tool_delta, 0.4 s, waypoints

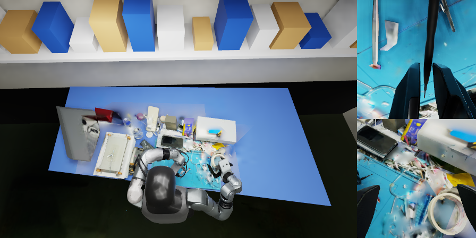R 227 953 161, -37 57 73, 90 5 42, 82. L 28 1115 173, 0 100 0, -80 0 59, 13. Camera 1157, 2 91 41, 100 -2 0

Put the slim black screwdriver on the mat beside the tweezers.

L542565496502500460487
